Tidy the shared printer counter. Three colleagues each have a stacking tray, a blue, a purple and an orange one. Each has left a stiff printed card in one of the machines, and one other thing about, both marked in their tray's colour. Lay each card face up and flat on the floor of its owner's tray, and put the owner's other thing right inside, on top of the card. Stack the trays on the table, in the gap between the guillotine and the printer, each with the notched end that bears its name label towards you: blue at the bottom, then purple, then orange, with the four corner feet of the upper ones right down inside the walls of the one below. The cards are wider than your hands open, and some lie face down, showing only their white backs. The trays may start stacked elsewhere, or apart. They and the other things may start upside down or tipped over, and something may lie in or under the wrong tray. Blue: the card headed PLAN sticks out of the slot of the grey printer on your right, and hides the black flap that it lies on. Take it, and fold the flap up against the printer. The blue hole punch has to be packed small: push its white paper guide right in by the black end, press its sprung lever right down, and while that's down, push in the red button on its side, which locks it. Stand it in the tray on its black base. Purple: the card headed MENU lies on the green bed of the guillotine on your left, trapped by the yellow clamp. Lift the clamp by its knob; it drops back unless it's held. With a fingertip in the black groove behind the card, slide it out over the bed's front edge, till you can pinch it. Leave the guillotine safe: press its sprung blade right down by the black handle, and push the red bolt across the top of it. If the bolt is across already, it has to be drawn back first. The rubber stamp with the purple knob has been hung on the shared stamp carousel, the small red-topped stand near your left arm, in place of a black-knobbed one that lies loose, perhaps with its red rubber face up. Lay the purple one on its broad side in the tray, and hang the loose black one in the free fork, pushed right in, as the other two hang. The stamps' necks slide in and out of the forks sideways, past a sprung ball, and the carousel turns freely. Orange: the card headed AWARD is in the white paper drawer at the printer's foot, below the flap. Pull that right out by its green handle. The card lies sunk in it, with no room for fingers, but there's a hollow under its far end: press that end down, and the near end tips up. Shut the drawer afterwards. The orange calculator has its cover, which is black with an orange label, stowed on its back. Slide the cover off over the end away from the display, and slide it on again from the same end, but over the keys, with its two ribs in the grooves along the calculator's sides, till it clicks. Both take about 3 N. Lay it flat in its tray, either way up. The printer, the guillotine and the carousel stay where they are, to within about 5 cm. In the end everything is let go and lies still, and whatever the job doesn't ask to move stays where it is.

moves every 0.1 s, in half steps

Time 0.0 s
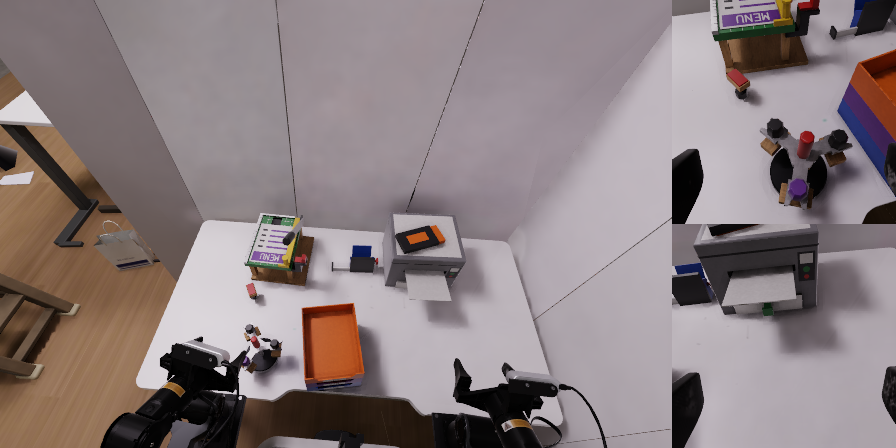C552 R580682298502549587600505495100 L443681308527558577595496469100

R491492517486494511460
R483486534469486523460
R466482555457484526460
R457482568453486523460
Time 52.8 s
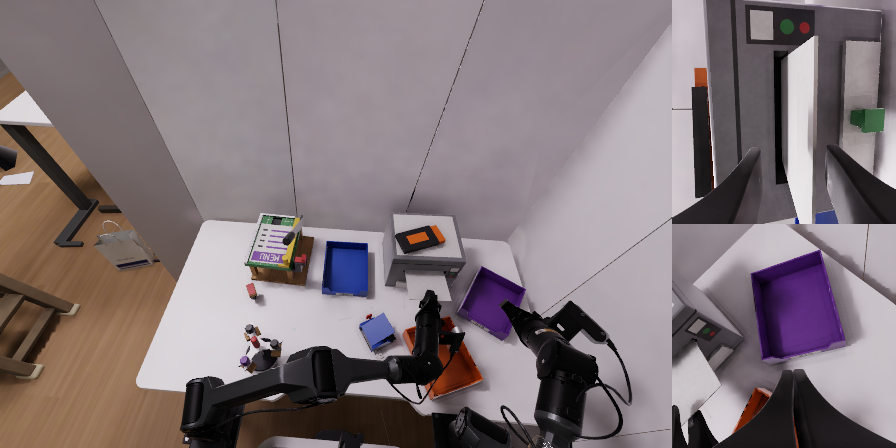C552 R608674321529574561571526434000 L574712351528528592500596471034

L515520517
L512518504
L510520497
L509520495
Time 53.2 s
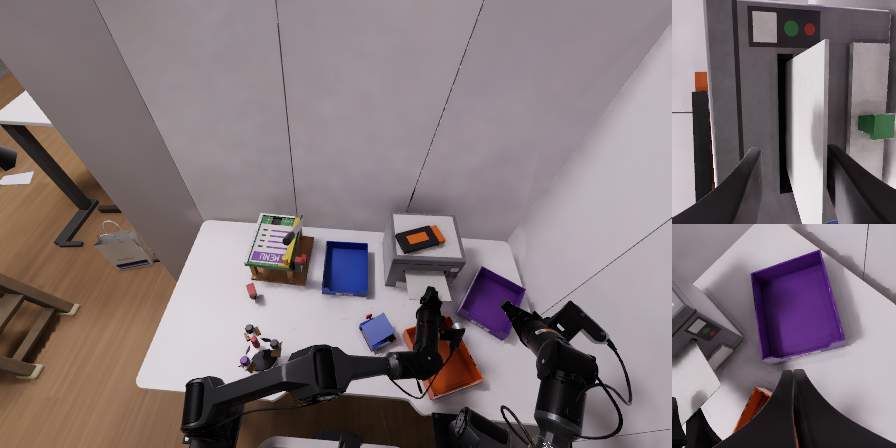C552 R608674321529574561571526434000 L575712354528527592500596472034

L507520496
L507520496
L505516497497502502466
L502512496498502501466
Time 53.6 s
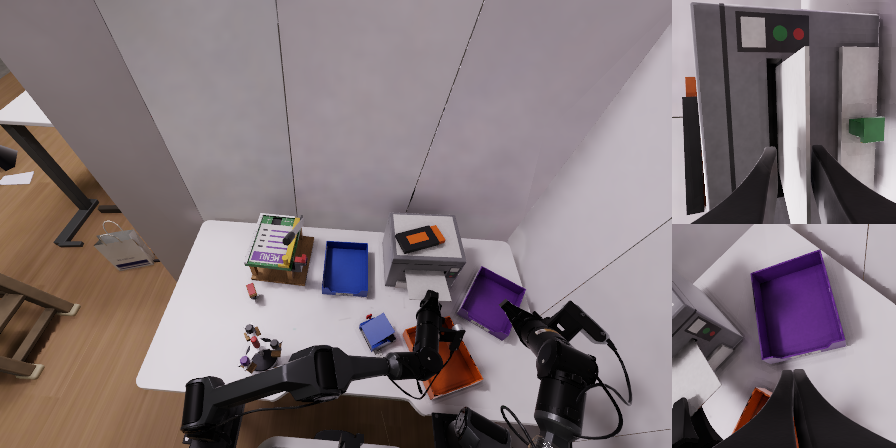C552 R608674321529574561571526434000 L576714353529528591499596471011

L502504499500500500482
hold
L501508497
L500510496
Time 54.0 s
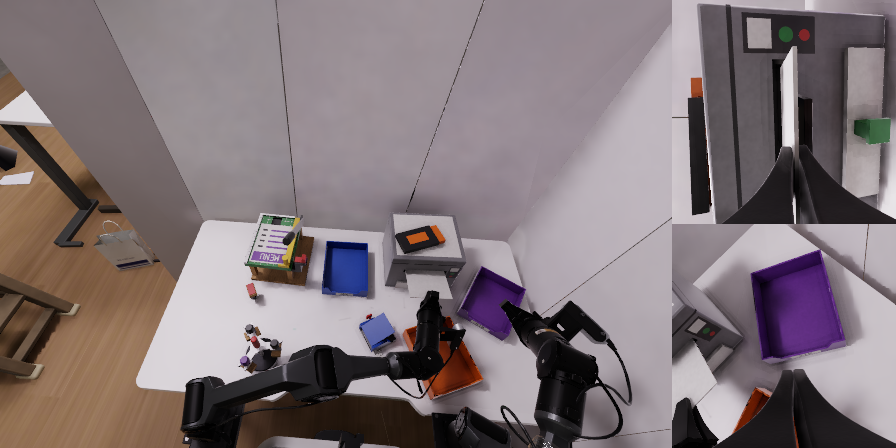C552 R608674321529574561571526434000 L576713354529527592499596472002

L499502482
L499494468
L498486450496500500499
L498480434493500500499
L497470425489500502499
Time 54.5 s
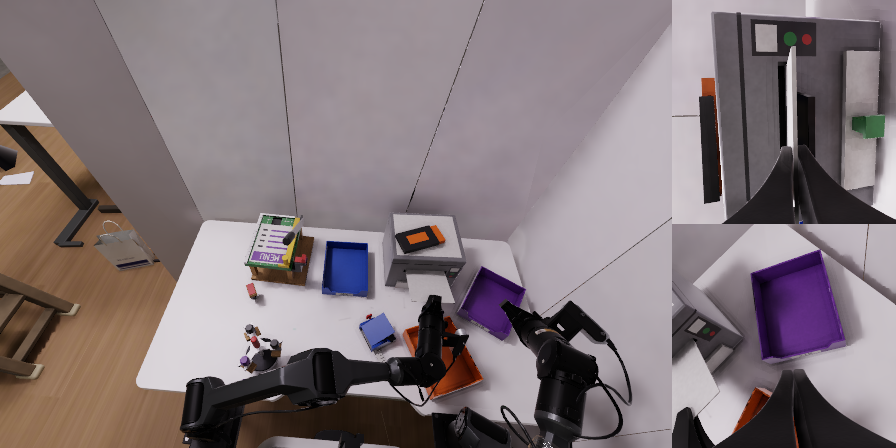C552 R608674321529574561571526434000 L576710348530529591499596470002

L495462421488502503499
L494446439491500501499
L493432457
L491428477
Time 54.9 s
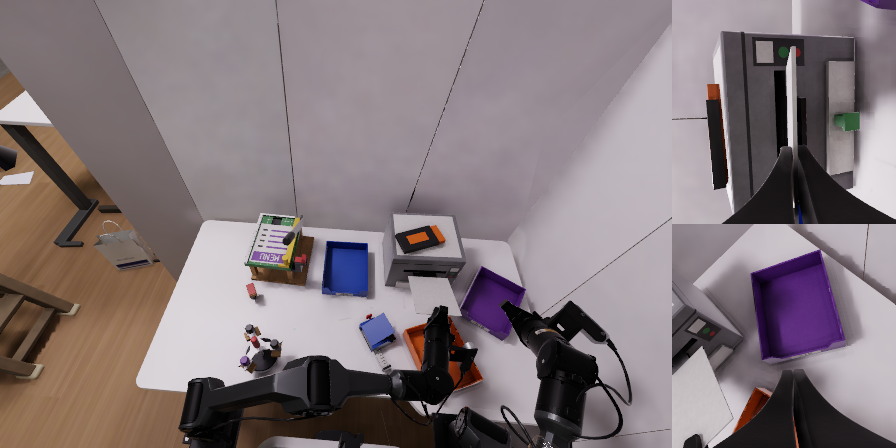C552 R608674321529574561571526434000 L577705337531535589497593464002

L489422493
L488434500
L490450503
L492464502
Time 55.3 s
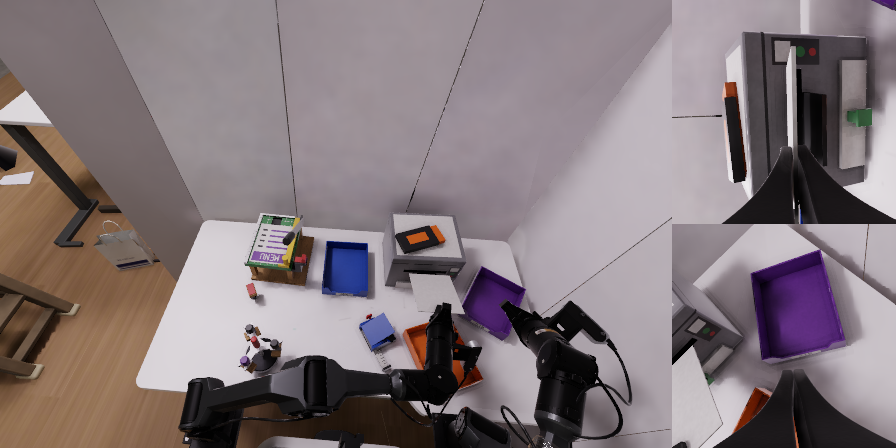C552 R608674321529574561571526434000 L576700337530535589497593464002

L494470501
L494470501
L494470501
L494474501
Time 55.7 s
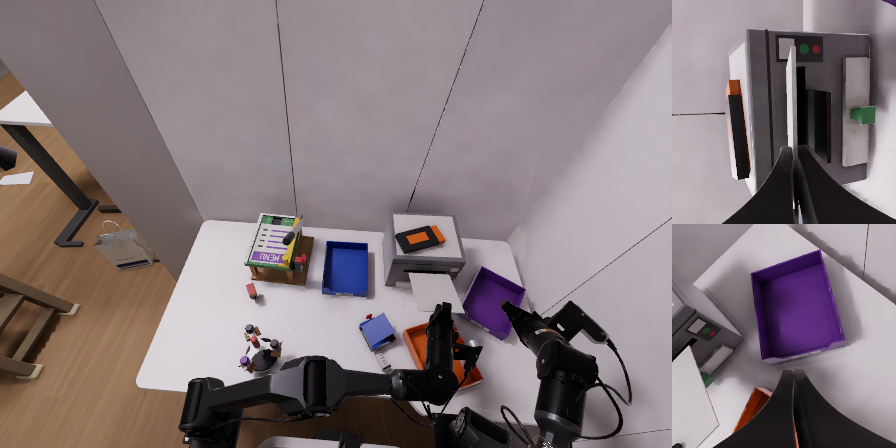C552 R608674321529574561571526434000 L576698337529535589498593465002

L497478502
L498488501
L501494502
hold
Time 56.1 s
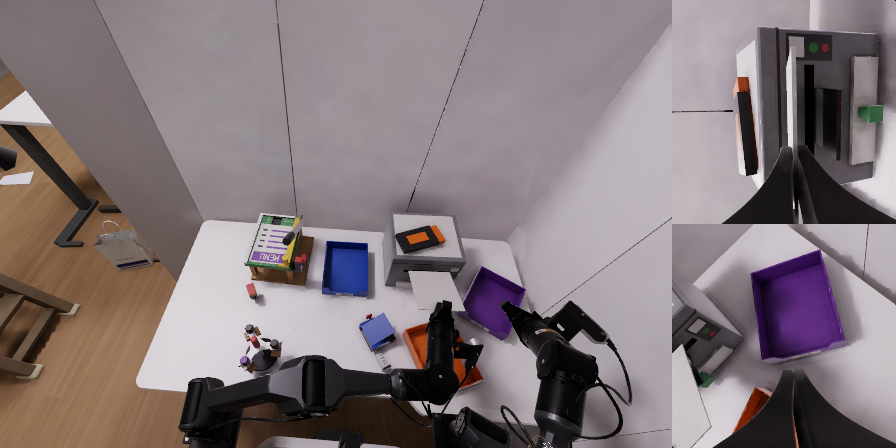C552 R608674321529574561571526434000 L575696337529534590499594465002

hold
hold
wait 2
L478490499502508508499
L459478497506516515499
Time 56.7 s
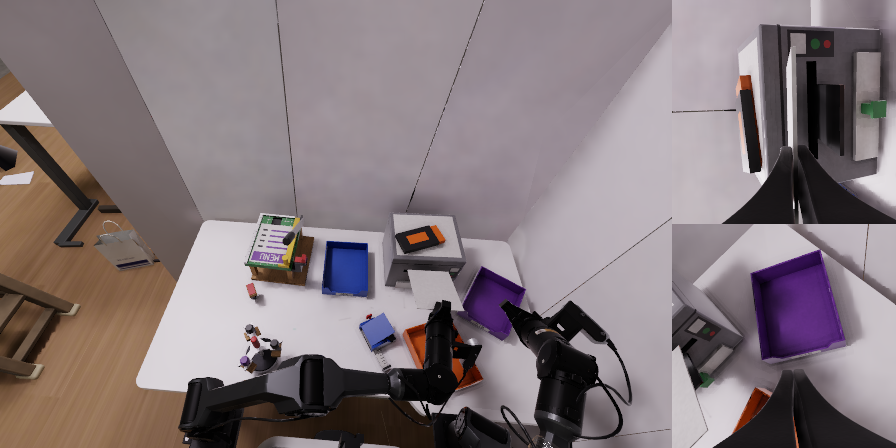C552 R608674321529574561571526434000 L574696337529533590497594466002

L436476494506524518499
L424480494503528517499
L400500497490524515499
L382518498480522514499
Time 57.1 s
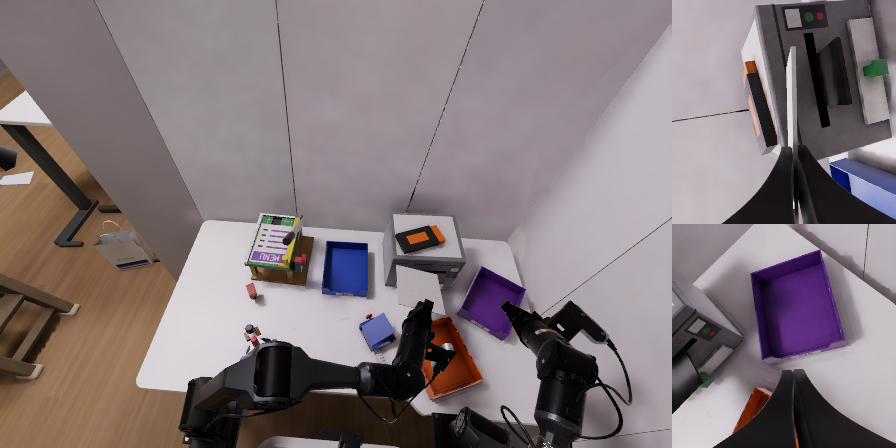C552 R608674321529574561571526434000 L559692334538537585480593469002

R482512517504490500500 L355542503461510505499
R467526534509478499500 L337558504446500495499
R437550563516462500500 L339564500428484478499
R417566587522452501500 L350562494416470464499
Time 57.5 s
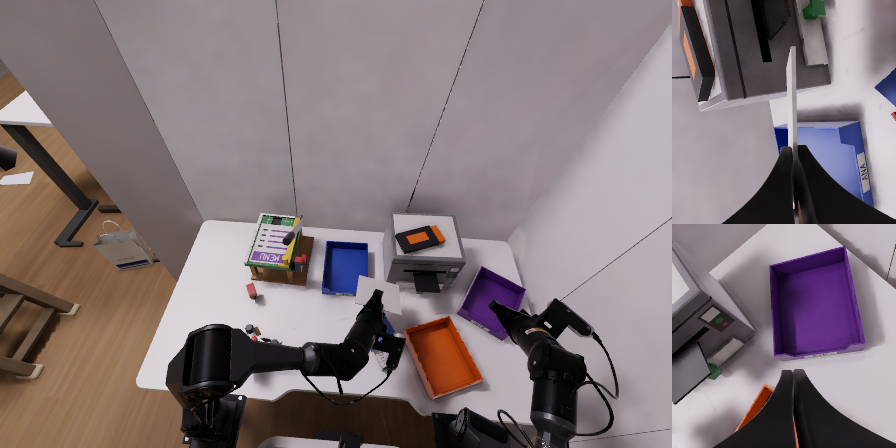C552 R602679326522571567579527445000 L532697336539558572484581443002

R405576603525452503500 L387546486414462449499
R405582610525454503500 L418530479415458439499
R405592599523462500500 L450510479421454431499
R404600585522466494500 L472496477425454426499
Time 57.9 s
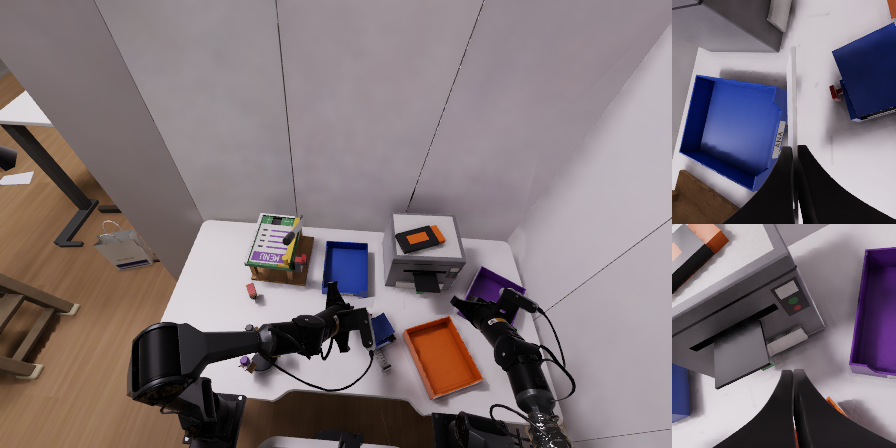C552 R586693342502562578590532472000 L517699335544572553524548415002

R414608551520474486500 L491480482431454423499
R425610526519478477500 L502468487435452418499
R449602512518482464500 L511458496440450415499
R467586511520486451500 L516452504442450414499
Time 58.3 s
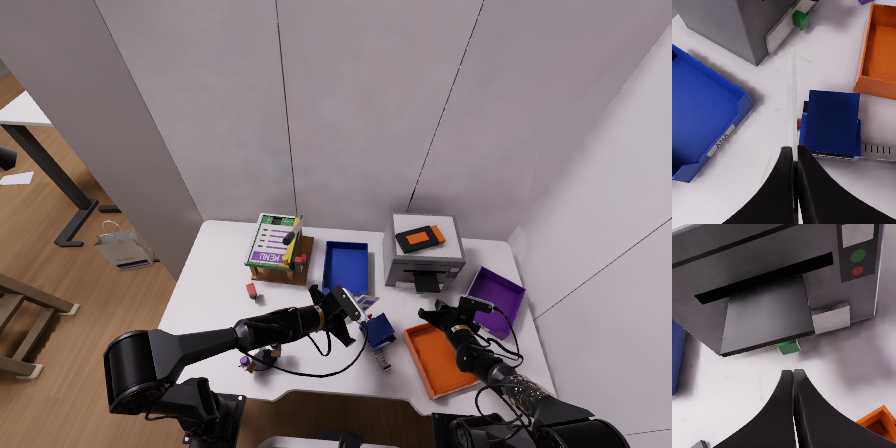C552 R573713347497557582597520489000 L516693334561566543558500419002

R479562519521488453500 L517450513444448414499
R483544526518488456500 L514450520446444413499
R491522517512494474500 L506462529447440415499
R497510507506498487500 L498470536449434419499
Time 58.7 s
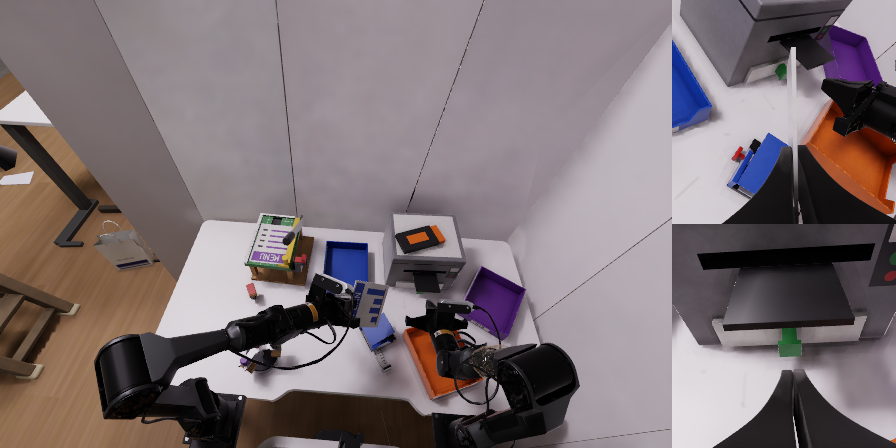C552 R569720350502550587600500497000 L518686337573549547568449447002

L481488551453426425499
R503504498 L469506561453420433499
R502504496 L456534571457412444499
R502502496 L445554575460406452499
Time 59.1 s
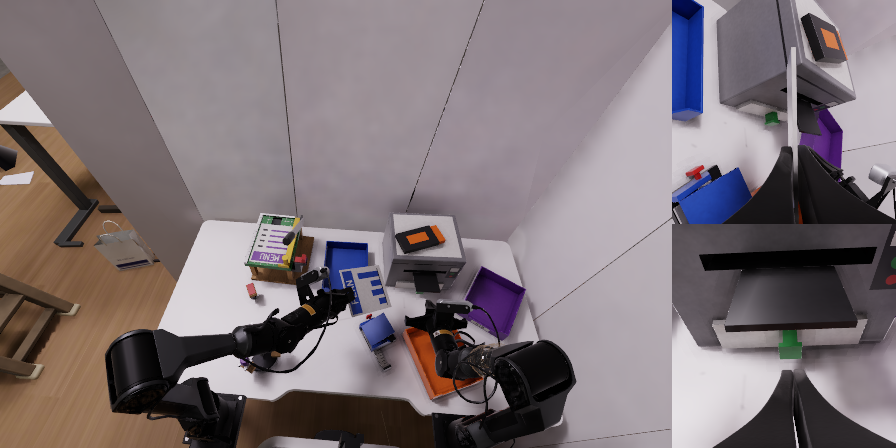C552 R569720350503549587600499497000 L513687347565538566556418493002

R502502496 L439568585468398461499
R502504496 L437574593474394469499
R501504497 L464574608485392471499
R501504497 L486574618495392475499
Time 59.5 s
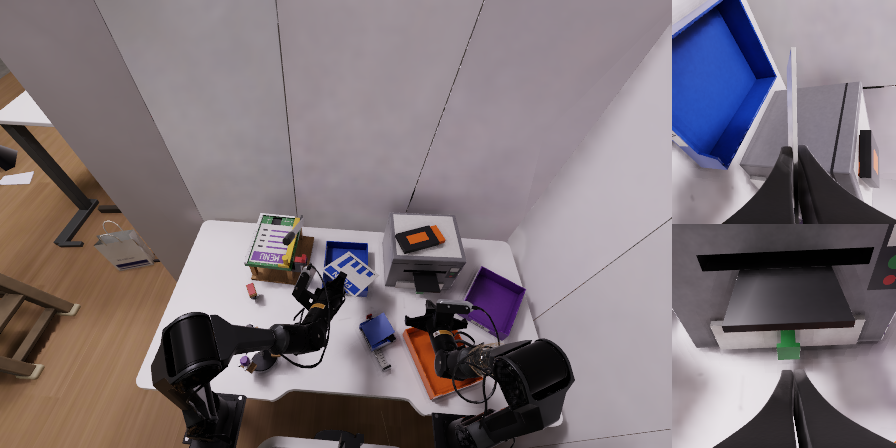C552 R570720350504549587600499496000 L506699362528541587532411531002

L506578611502406480499
L513582600504420484499
L504570572506440490499
L494556552506456494499
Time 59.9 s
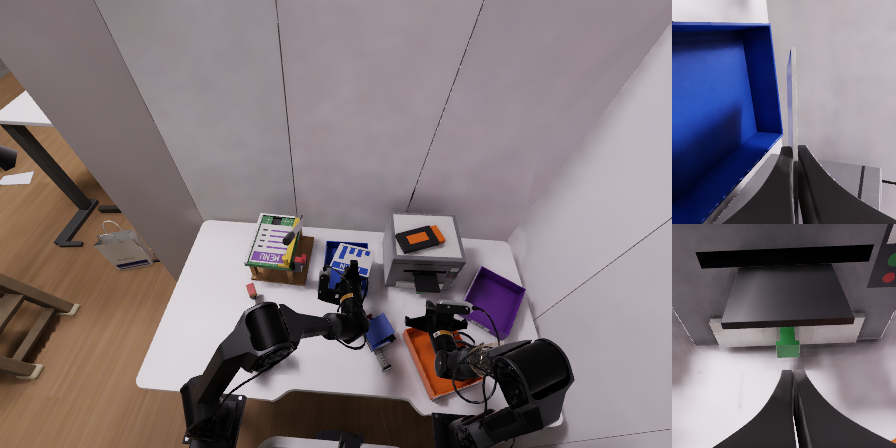C552 R570721350504549587600499496000 L511712376497538592509408538002

L481532530504472500499
L478518513502482503499
L476508507502488503499
L477506504500490504499
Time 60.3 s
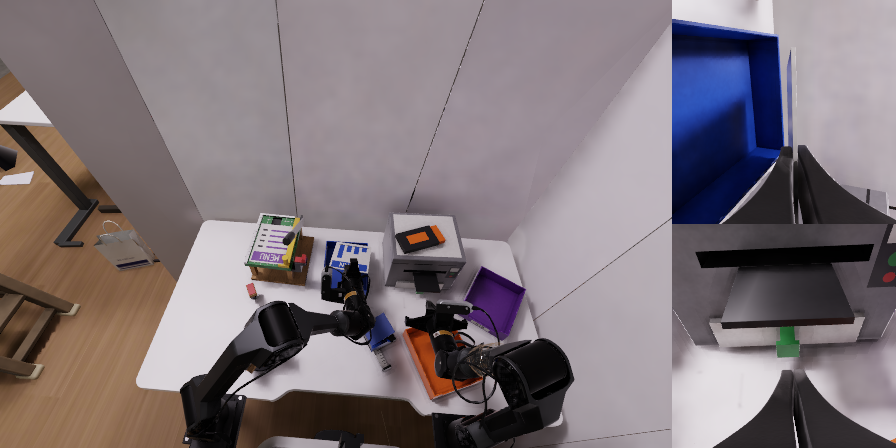C552 R570721350504549587600499496000 L510714378492537592505408538002

L479506503500492504499
L479506503500492504499
L482506501500494504499
L488506500
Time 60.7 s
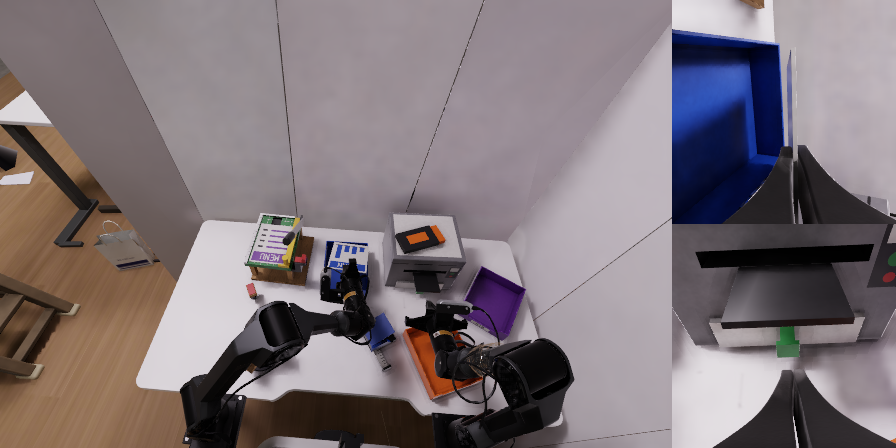C552 R570721350504549587600499496000 L509715378489537592505407538002

L493504500
L496504500
hold
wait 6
L498514501
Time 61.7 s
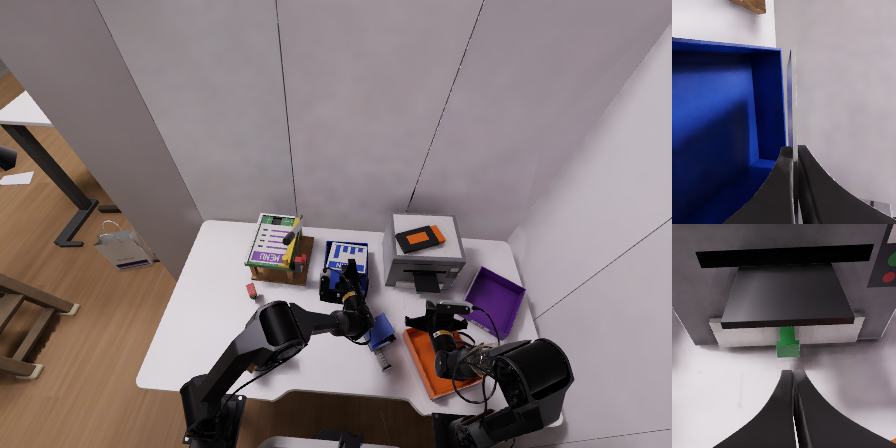C552 R570721350504549587600499496000 L508715378488537592505408538002

L494528501501498502499
L495544503
L499550505
L502544508
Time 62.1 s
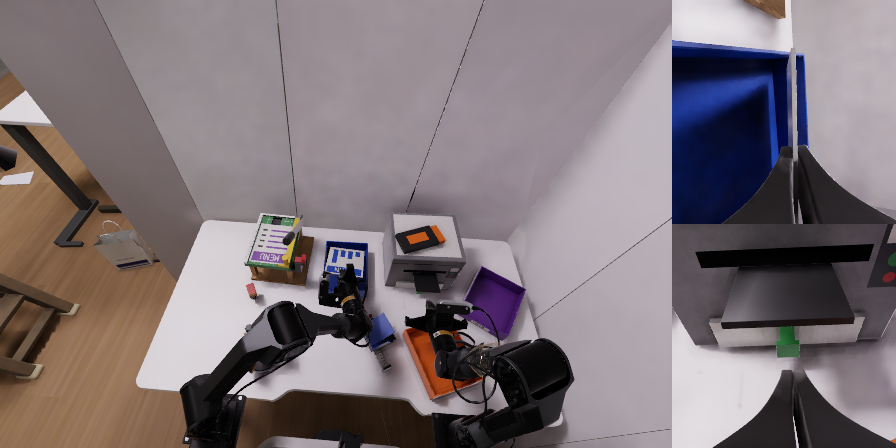C552 R570721350504549587600499496000 L506723378486538592507408539002

L504536511
L508524514
L509516515504502495499
L510504513503502493499
